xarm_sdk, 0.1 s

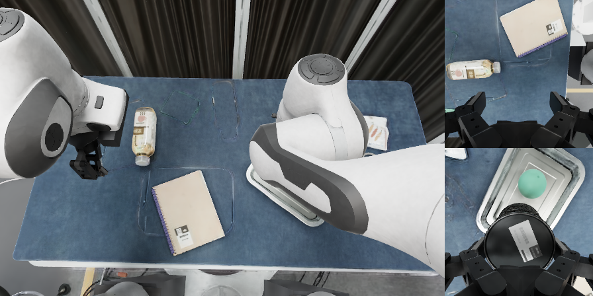R 397 -135 154, -2 -2 -100, -99 12 2, 81. L 326 250 293, -3 0 -100, -100 0 3, 85. Camera 122 3 854, 36 2 -93, 5 -100 -1
right.set_servo_cartesian([396.6, -135.4, 153.8, 179.1, -1.3, -96.9])
right.set_gripper_position(813)
left.set_servo_cartesian([325.8, 250.0, 293.0, 178.2, -0.2, -90.0])
left.set_gripper_position(850)

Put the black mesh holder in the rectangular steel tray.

right.set_servo_cartesian([389.6, -135.9, 154.9, 179.9, -0.2, -97.3])
right.set_gripper_position(413)
